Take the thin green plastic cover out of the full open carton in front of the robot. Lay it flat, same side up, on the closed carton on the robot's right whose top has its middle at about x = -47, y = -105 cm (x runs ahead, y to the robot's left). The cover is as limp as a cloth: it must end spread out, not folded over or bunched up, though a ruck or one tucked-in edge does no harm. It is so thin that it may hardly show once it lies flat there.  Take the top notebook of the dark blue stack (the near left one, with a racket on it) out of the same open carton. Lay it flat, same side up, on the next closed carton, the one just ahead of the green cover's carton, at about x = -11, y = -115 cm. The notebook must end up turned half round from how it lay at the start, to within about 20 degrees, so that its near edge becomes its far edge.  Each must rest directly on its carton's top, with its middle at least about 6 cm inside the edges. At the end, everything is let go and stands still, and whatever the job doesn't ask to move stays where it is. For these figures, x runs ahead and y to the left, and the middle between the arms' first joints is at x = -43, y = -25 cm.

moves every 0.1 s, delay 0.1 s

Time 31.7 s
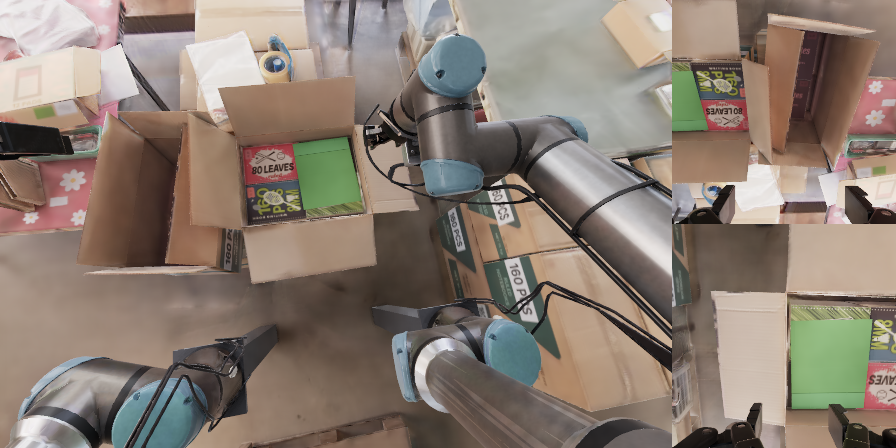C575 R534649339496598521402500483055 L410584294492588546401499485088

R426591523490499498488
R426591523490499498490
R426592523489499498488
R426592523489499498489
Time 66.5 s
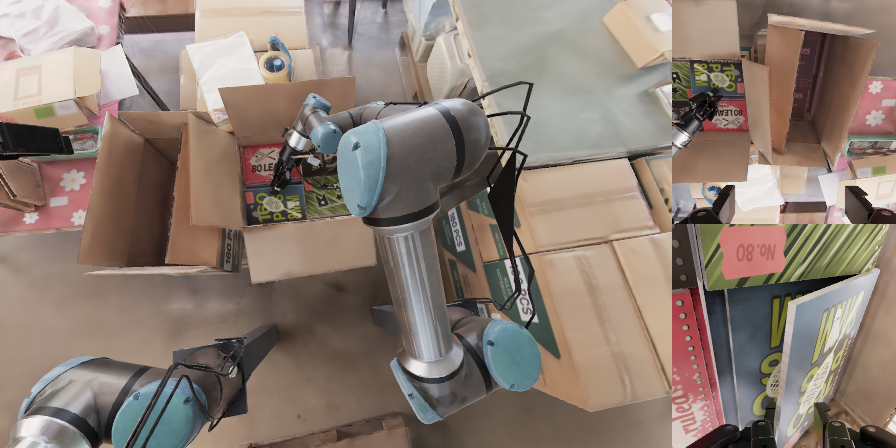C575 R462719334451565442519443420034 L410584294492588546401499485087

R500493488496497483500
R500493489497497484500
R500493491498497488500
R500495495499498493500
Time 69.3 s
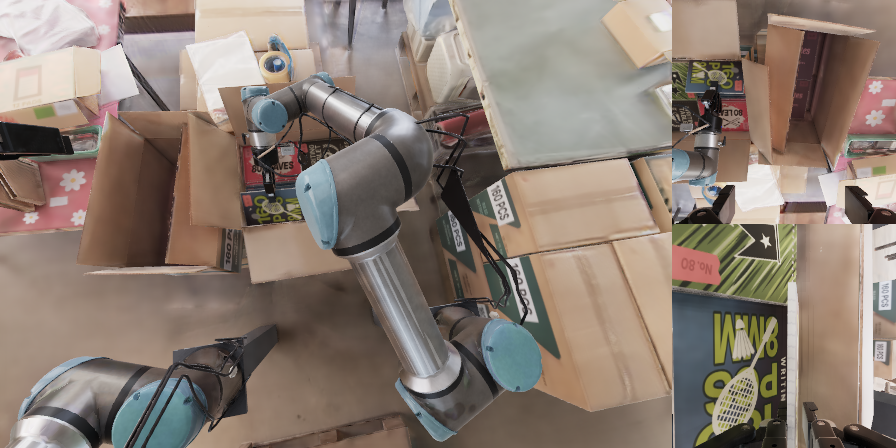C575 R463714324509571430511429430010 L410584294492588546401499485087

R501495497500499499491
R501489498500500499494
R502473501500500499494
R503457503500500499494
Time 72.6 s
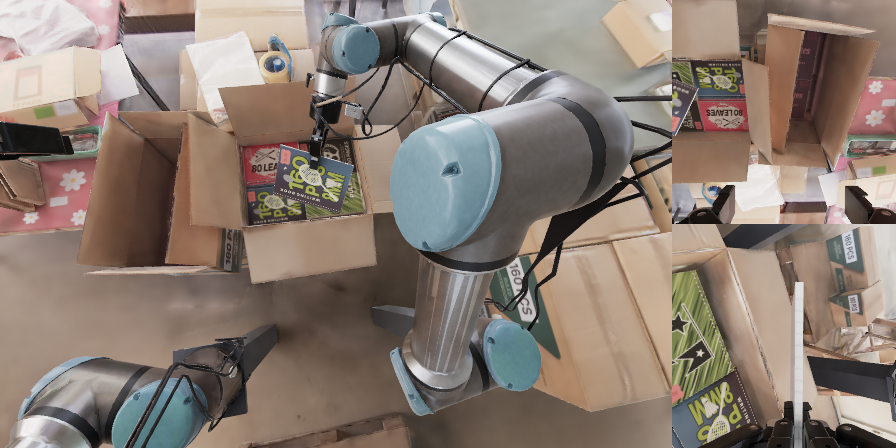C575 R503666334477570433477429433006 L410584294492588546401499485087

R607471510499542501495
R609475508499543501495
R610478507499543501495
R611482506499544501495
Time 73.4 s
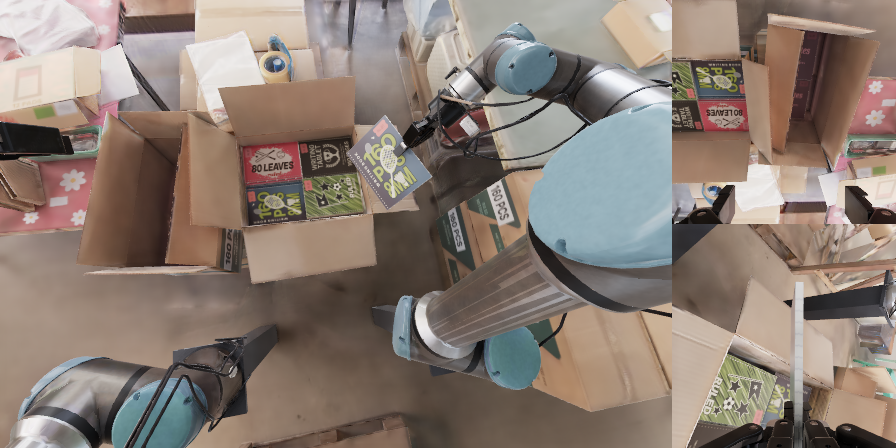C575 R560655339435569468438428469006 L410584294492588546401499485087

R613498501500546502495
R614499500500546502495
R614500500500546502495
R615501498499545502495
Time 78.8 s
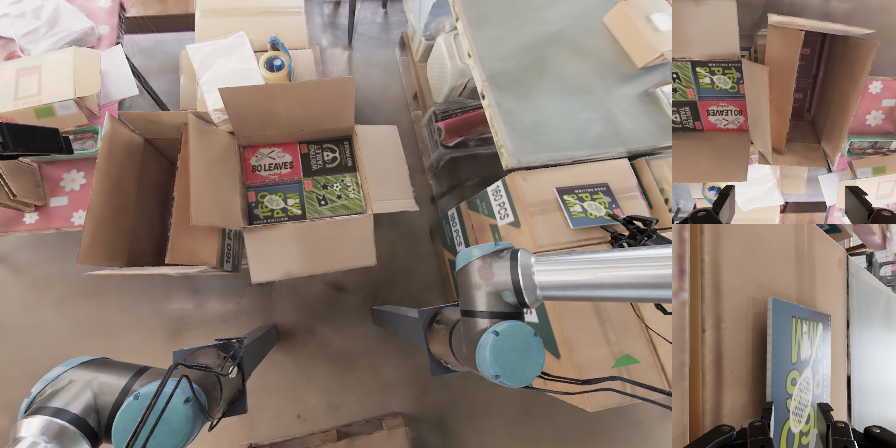C575 R727687306488564576491423564044 L410584294492588546401499485087

R495421467500500500539
R495434473500500500535
R496448479500500500522
R498465486500500499514
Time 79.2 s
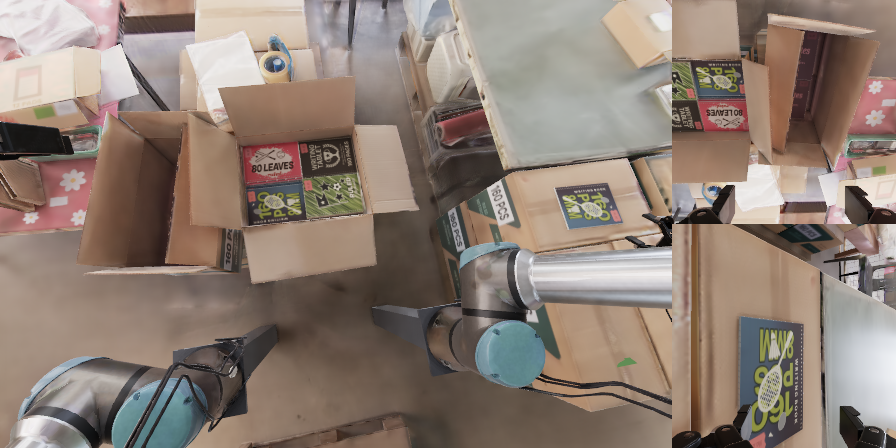C575 R726670299488564576491423564081 L410584294492588546401499485087

R499478492500500499507
R500487496
R501493498
R501495499
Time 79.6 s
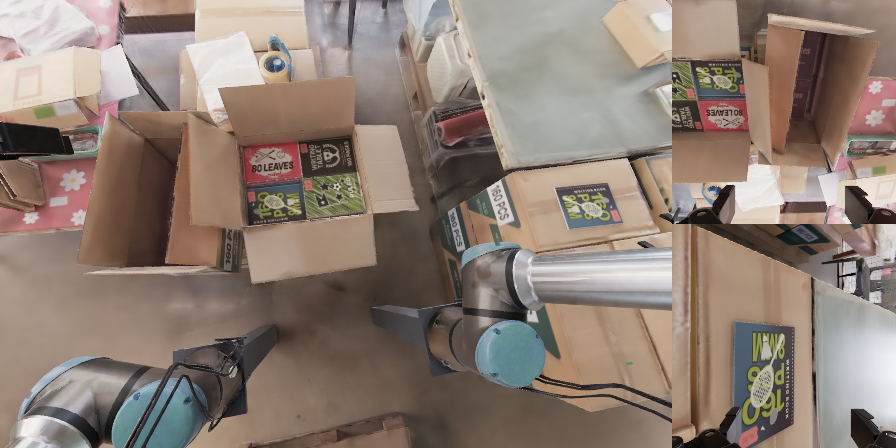C575 R726666297488564576491423564088 L410584294492588546401499485087

R501497499
R501498500
hold
hold
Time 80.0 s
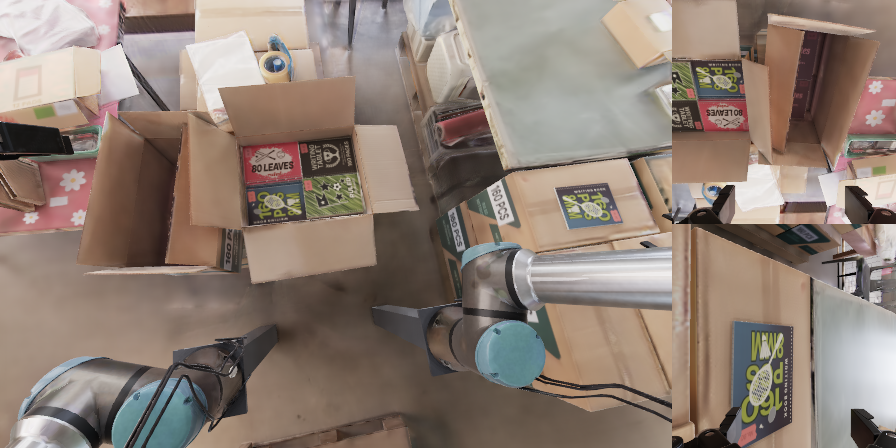C575 R726665297488564576491423564088 L410584294492588546401499485087

hold
hold
hold
hold
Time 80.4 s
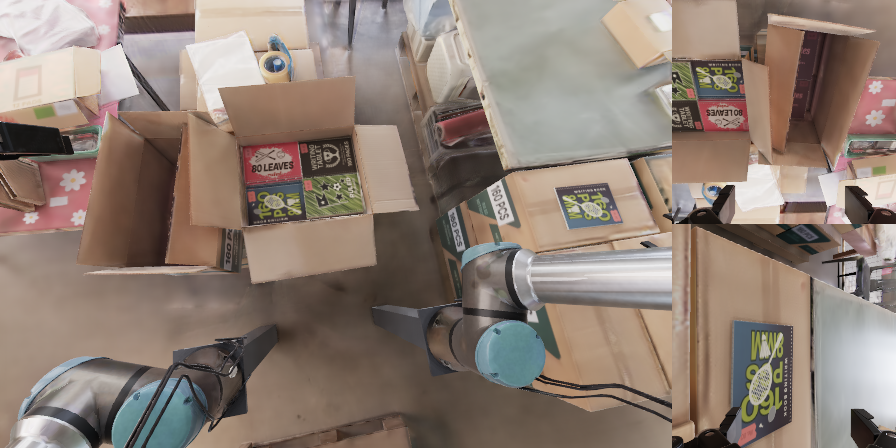C575 R726665297488564576491423564088 L410584294492588546401499485087

hold
hold
hold
hold
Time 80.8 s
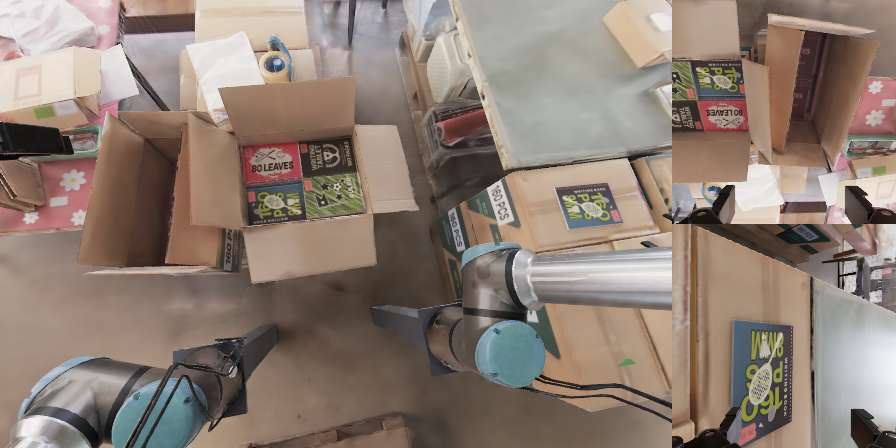C575 R726665297488564576491424564088 L410584294492588546401499485087

hold
hold
hold
hold
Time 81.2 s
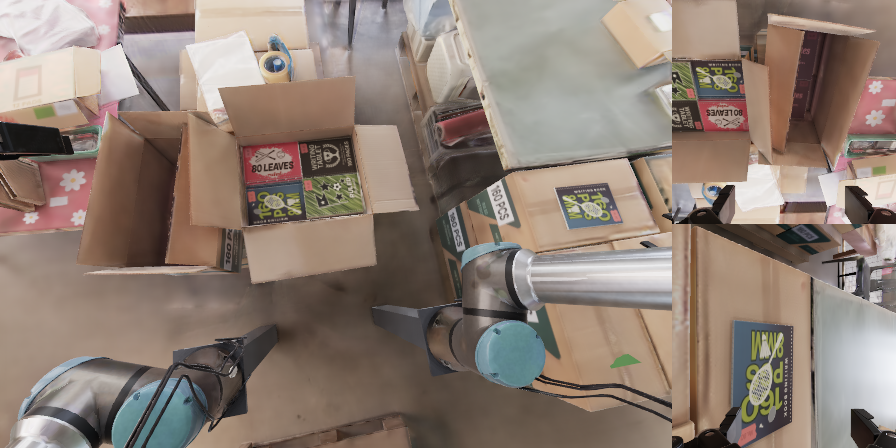C575 R726665297488564576491423564088 L410584294492588546401499485087

done
